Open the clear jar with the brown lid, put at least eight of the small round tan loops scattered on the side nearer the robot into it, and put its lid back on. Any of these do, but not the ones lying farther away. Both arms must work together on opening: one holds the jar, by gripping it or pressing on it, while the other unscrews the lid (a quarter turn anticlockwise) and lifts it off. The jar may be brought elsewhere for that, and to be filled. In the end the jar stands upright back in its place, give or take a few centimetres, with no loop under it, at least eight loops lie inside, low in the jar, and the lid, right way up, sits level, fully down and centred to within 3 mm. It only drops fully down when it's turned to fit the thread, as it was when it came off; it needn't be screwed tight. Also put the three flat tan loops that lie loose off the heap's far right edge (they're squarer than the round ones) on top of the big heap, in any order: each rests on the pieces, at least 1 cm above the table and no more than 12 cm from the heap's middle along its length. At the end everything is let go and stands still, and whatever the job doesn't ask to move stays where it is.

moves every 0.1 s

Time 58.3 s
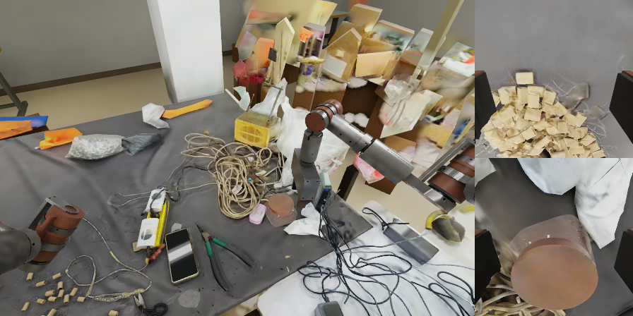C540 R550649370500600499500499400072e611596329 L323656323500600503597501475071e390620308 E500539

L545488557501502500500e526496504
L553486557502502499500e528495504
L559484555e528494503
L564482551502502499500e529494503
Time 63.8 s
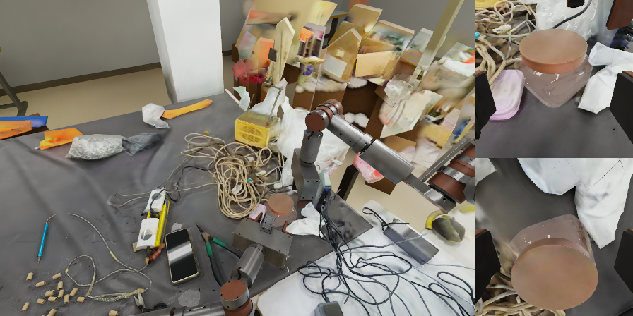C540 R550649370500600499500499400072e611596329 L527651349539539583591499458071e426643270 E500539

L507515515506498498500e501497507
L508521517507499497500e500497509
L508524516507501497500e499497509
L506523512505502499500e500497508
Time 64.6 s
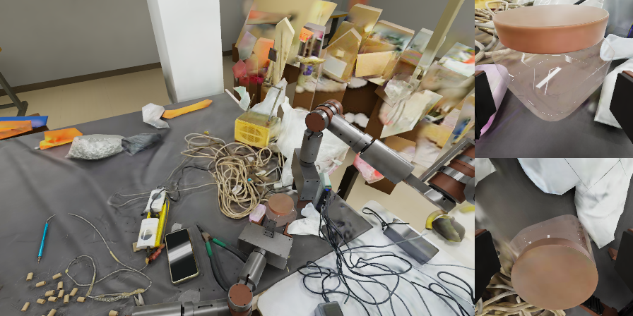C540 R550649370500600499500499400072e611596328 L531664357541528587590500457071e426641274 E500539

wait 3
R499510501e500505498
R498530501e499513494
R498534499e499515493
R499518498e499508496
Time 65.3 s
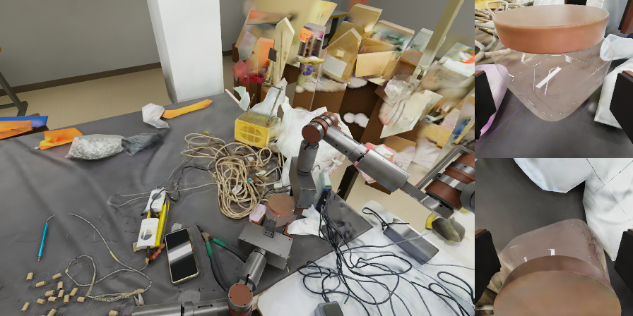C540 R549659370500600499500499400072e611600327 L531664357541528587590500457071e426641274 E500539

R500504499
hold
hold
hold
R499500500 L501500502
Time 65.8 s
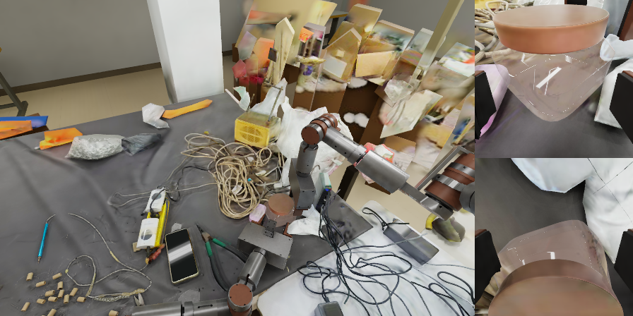C540 R549659370500600499500499400072e611600326 L531664357541528587590500457071e426641274 E500539

R498500500 L502501504
L501500503
L501500503e504503488
R499500500 L502500503e505503487
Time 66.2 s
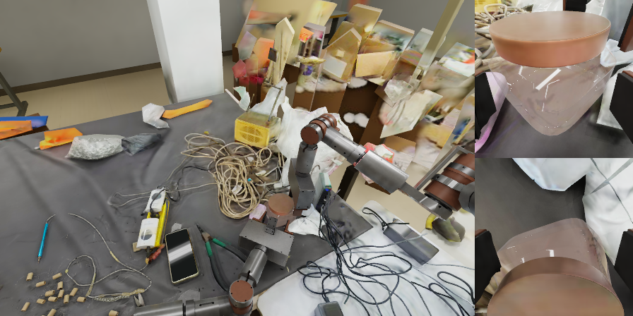C540 R548659370500600499500499400072e610600327 L532663359541528587590500457071e428641273 E500539

R498500500 L501501502
L501501503
R499500500 L501500503
R499500501 L501500503
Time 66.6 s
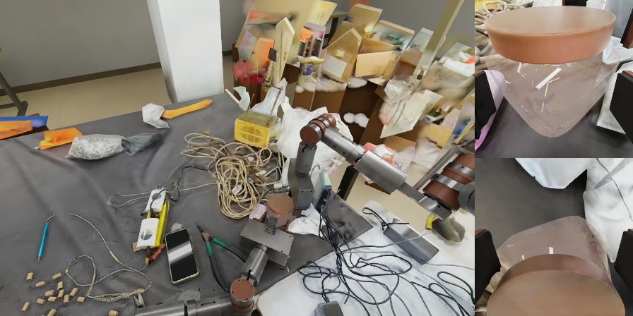C540 R548659370500600499500499400072e610600327 L532664360541528587590500457071e429641272 E500539

R498500501 L501500502
L501500501
L501500502
L500500502e501501496
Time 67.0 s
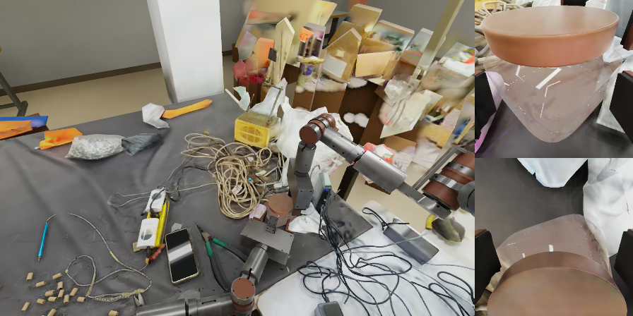C540 R547659370500600499500499400072e609600327 L533664361541528587590500457071e429640273 E500539

R499500500 L500500502e501501496
L501501502
R499500500 L501500502
R498500500
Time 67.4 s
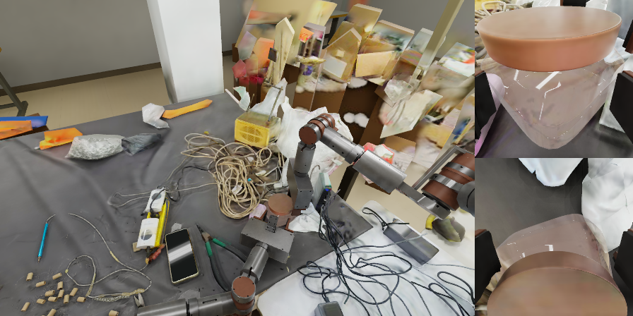C540 R547659370500600499500499400072e609600327 L533664361541528587590500457071e430640272 E500539

R498500500
R497500500
R497500500
R498500500500500500489
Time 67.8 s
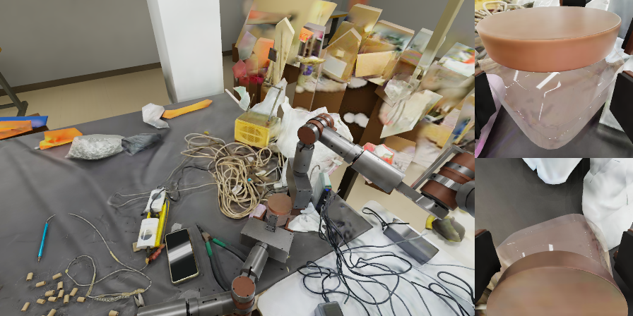C540 R547659371501600499500499400072e608600327 L532664362541528587591500457071e430640272 E500539

R499500500500500500489
R500500500500500500491
R500500500500500500491
R499500500500500500491
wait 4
L501500501
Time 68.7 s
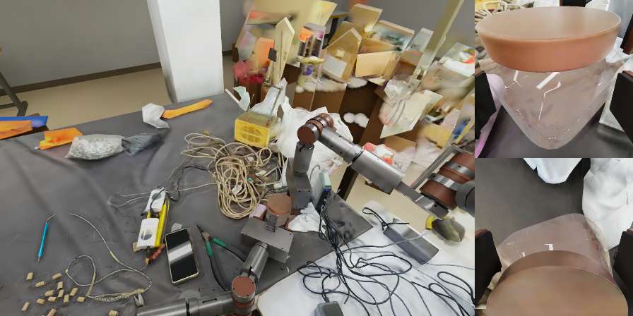C540 R547659371501600499500499400071e608600327 L532664362541528587591500458072e430640272 E500539

L501500502
L500500501501500500495
L500500500501500499495
L500500500500501500495
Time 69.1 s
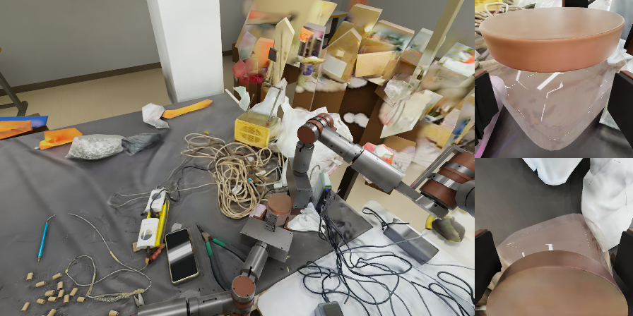C540 R547659371501600499499499400071e608600327 L532664363541527587591500458068e430640273 E500539

L500500500500500500495
L500500500500500500495
L501500500500500500509
hold
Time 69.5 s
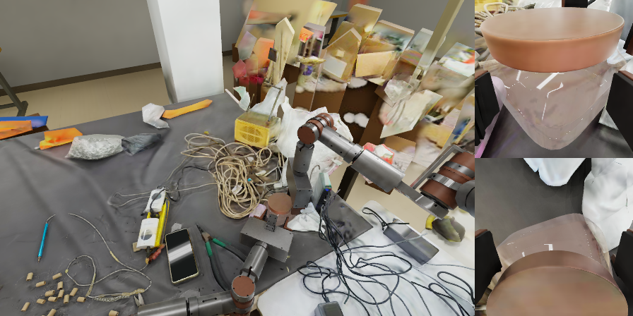C540 R547659371501600500500500400071e608600327 L532664363541527587591500458067e430640273 E500539

hold
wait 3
R500499502500493501490
R499500504500486501490
R499500506500484500490
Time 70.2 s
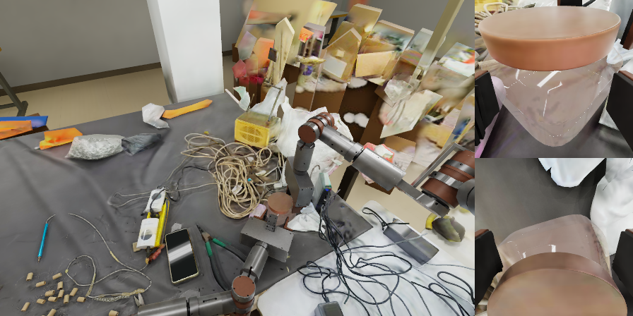C540 R547659373500600500511500401069e608599327 L532664363541527587591500458067e430640273 E500539

R499499505500484500490
R499499502500490500490
R498500502500490500504
R498500503500487500500
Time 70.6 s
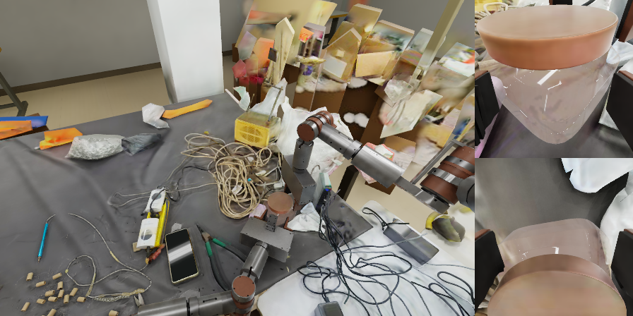C540 R547659375501600501527500404068e608597328 L532664362541527587591500458067e430640273 E500539

R498499503500488500500
R498500502499489500500
R498500502499490500500
R498500502500491500500
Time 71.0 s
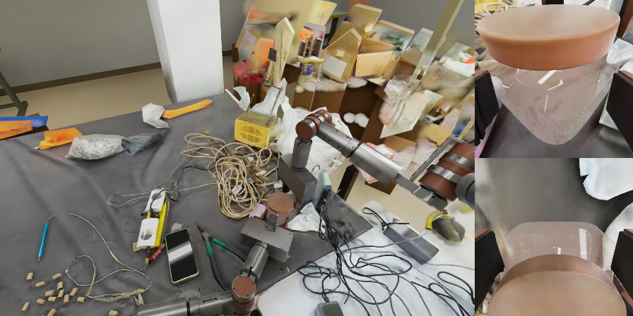C540 R546659376501600500540500408068e607595329 L532664362541527587591500458067e430640273 E500539

R498500501500492500500
R498499501500493501500
R498500501500493501500
R498500501500492500500
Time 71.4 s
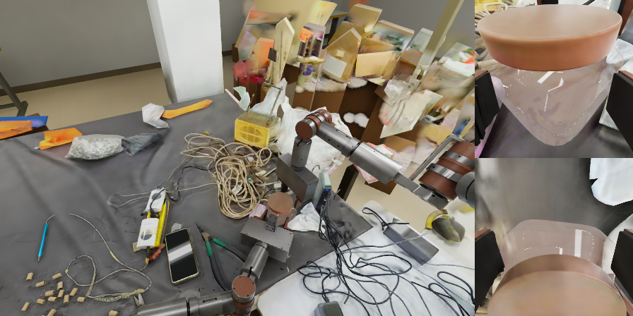C540 R546659377501600501550500413068e606595329 L533664362541527587591500458067e430640273 E500539

R497500501500492500500
R497500501499493500500
R499500501499496500500
R498500501500496500500
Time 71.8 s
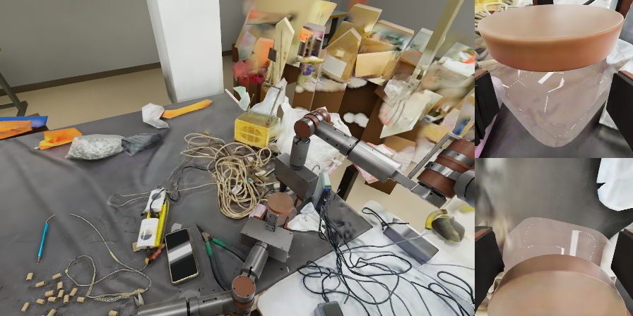C540 R545659378501600500557499418068e605594329 L532664363541527587591500458067e430640273 E500539

R497500500500494500500
R498500501500493500500
R498500501500493500500
R497500501500494500500
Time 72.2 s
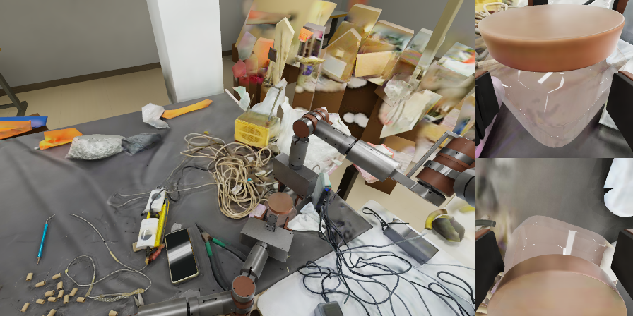C540 R545659378501600500565499424068e604593330 L532664363541527587591500458067e430640273 E500539

R498500500500496501500
hold
hold
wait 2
R497500502499492500500
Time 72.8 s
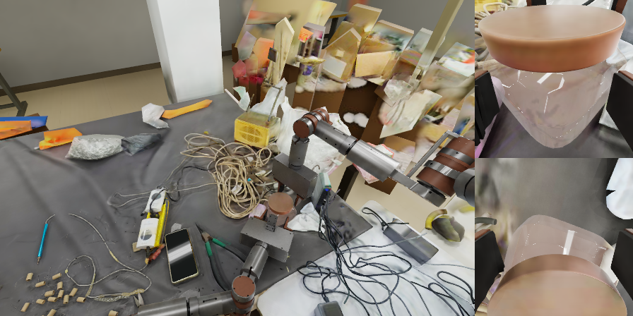C540 R545659379501600500568500427068e604592330 L532664363541527587591500458067e430640273 E500539

R495500504499483500500
R493499504500482500500
R493499504500482500500
R493500503500482500500
